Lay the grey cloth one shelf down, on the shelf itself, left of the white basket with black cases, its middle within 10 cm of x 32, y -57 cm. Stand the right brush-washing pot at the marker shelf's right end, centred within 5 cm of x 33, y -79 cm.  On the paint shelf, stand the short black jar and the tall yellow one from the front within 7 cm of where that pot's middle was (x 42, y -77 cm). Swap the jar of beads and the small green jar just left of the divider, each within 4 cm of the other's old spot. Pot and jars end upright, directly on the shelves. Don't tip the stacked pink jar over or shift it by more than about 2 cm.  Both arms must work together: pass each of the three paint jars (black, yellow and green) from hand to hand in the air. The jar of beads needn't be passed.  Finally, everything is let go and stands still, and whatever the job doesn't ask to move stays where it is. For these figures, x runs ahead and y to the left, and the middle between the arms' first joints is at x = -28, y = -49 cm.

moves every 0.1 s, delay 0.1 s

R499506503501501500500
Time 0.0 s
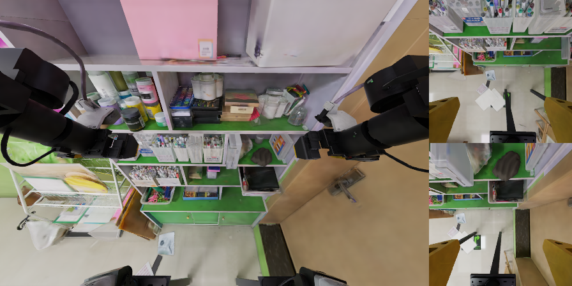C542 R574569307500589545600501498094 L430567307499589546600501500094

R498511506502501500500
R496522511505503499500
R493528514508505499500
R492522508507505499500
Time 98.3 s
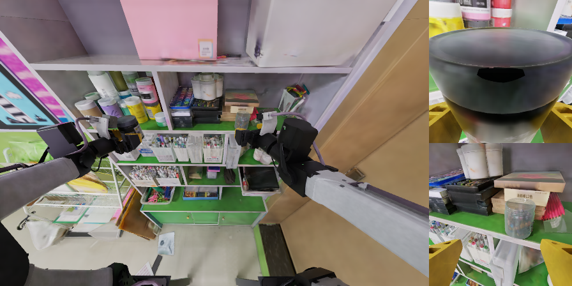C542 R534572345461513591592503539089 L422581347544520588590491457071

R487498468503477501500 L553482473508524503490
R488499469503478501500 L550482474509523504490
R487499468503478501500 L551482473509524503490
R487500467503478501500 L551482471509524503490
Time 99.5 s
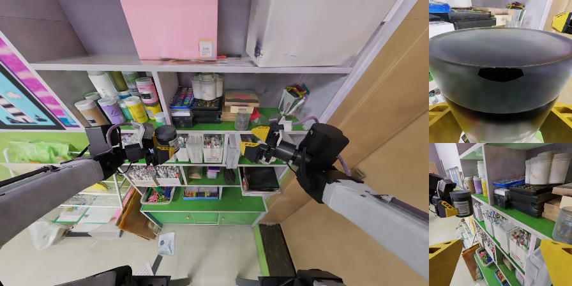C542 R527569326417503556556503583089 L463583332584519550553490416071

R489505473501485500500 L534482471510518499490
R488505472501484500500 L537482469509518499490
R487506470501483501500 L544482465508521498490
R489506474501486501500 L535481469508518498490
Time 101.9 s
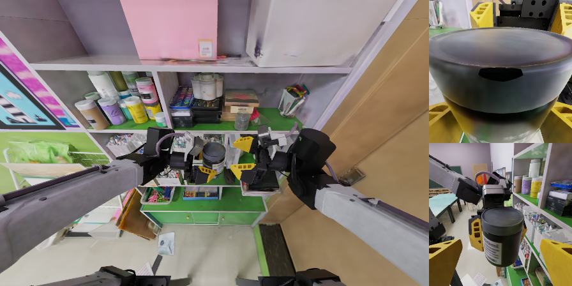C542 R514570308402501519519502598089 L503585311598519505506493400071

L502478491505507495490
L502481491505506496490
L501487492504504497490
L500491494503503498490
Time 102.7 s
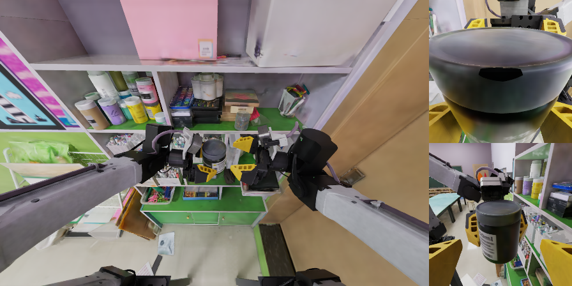C542 R514570308402501519519501598089 L503580309599514499500497400071

hold
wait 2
R495501501
R489501501500498500500
R482502502500496500500
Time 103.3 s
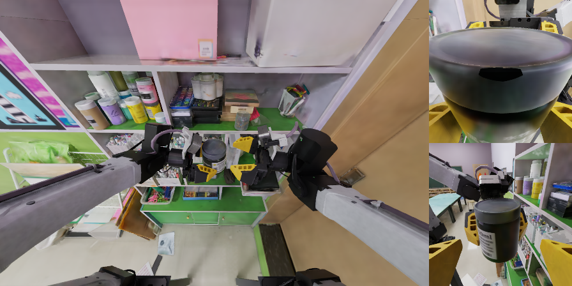C542 R512570307401501517517501598089 L503579309599514499500497400071

R478502504500495500500
R478503507499497500500
R480499510500498500500
R487495511
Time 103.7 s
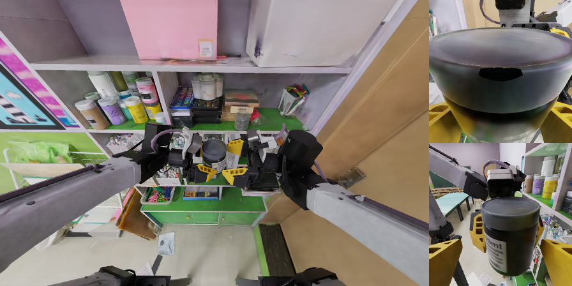C542 R506572305400501509509503600089 L503579309599514499499497400071

R488494512
R488494512
R487494512502501500500
R489494510
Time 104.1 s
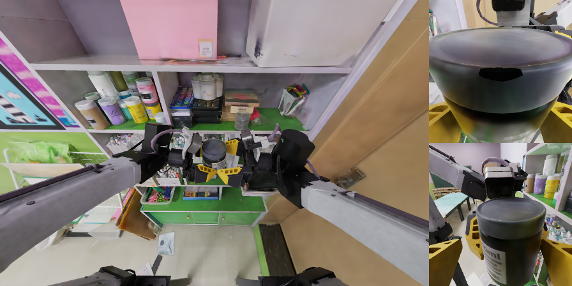C542 R503572306401502510510503599089 L503580309599514499500497400071

R489494509
R489494509
R487494509502499501500
R489494508
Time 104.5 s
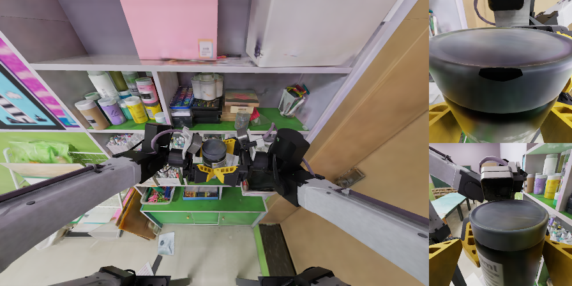C542 R500572307400502510510503599089 L503580309599515499500498400071

R491495507
R494494507
R495494506
R495494506
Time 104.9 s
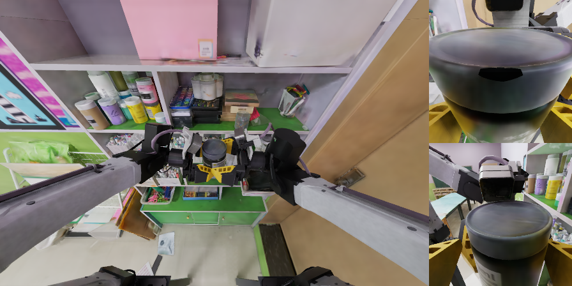C542 R500573307400501509509503600089 L503580309599515500500498400071

R495494506
R497495506
R499497505
R500498503
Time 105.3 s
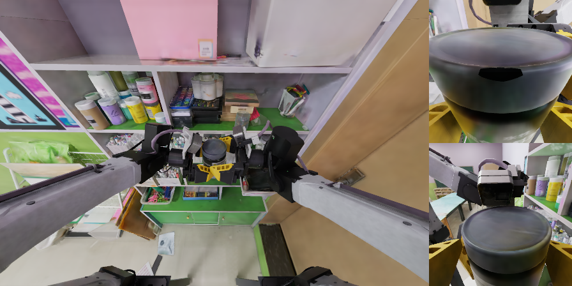C542 R498571308400501508508502600089 L503580309599515500500498400071

R500499501
hold
hold
hold
R500500500500501500470
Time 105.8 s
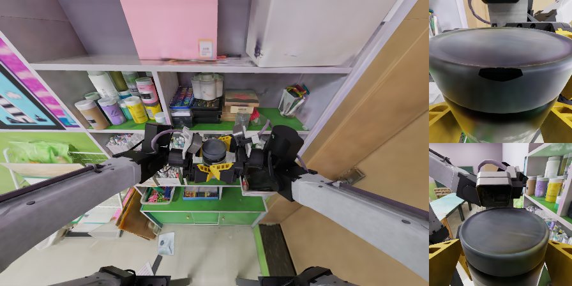C542 R498571309400501508508502600089 L503580309599515500500498400071

R500500500500501500470
R500500500500500499485
R500500498500499499488
R500500498501499500488
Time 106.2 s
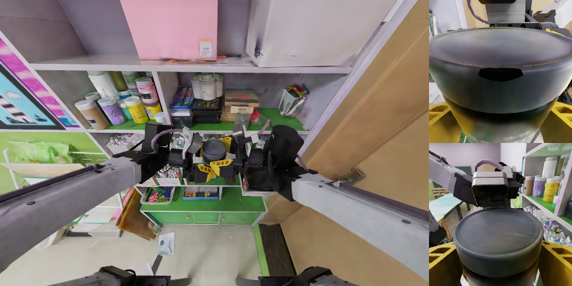C542 R498571309400501510510502600072 L503580309599514499500497400071

R500500498501499500488
R500501498 L499501501500499500522
R500501498 L499500501500499500522
L499502500499499500516
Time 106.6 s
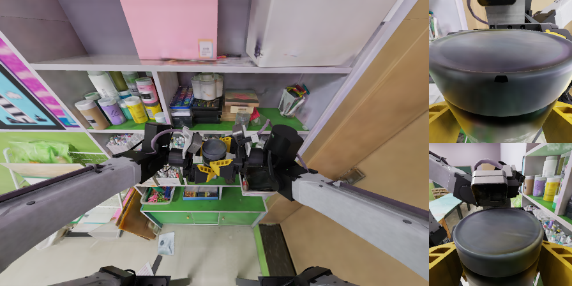C542 R498571309400501510510502600072 L503579309599514500500499400090

L499503499
L499503499
L499503499
R506500499 L494504499
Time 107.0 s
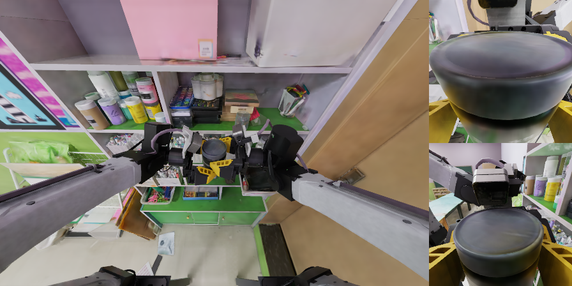C542 R498571309400501509509502600072 L503579310599514500500499400090

R512499500 L488505499499498501500
R525497502500503500490 L476505500499496501500
R537495505500506500490 L466504501502494500500
R543493509501512500490 L461501507504490499500
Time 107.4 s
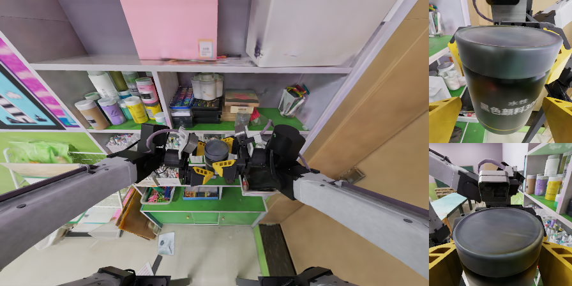C542 R503572311401502510511504599072 L497580310599516504505493400090

R542490510503515500490 L460500511506487498500
R533490507504514500490 L468501509503488498500
R533492511503517500490 L469502512500486498500
R535493516502521500490 L468502517497483498500
